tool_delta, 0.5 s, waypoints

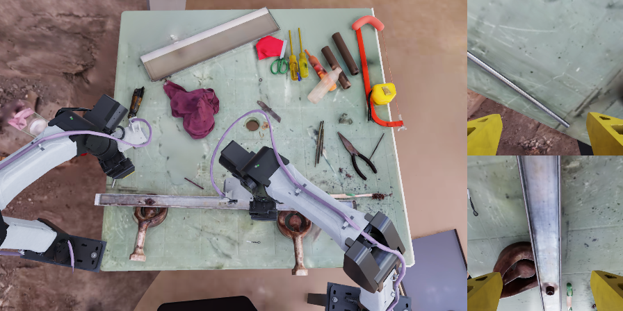R 81 941 208, 12 99 -1, 6 0 100, 65. L -297 964 324, 10 99 9, 53 2 -85, 65. Camera 1051, 0 95 32, 100 0 0

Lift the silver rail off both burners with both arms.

R500500500500500500501 L443589464498466567501
